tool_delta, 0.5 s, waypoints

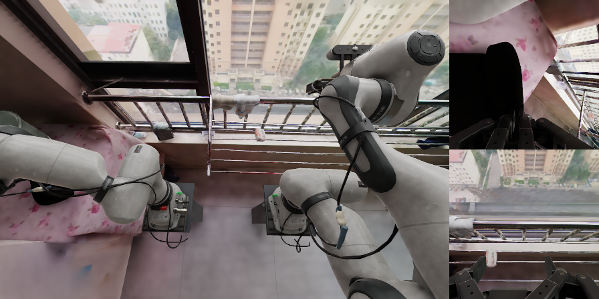R 363 513 461, 1 87 49, 100 0 -2, 89. L -898 748 192, 50 74 45, 59 -67 45, 9. Camera 1768, -1 92 40, 100 1 0

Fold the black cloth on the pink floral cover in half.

L500469504498501500491
